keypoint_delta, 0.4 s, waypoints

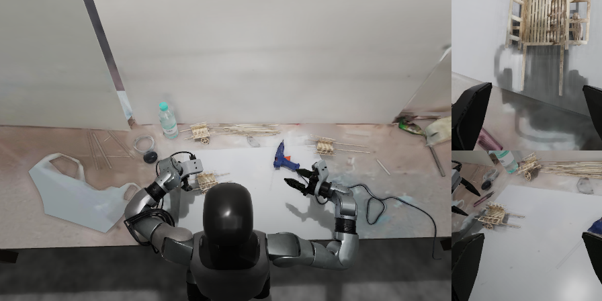R 253 879 375, -75 35 56, 66 47 59, 81. L -128 989 401, 28 96 11, 28 2 -96, 77. Camera 1069, 2 88 47, 100 -2 0

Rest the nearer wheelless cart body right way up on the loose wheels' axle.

R500500500497498497503502503 L494460496506498492505501503
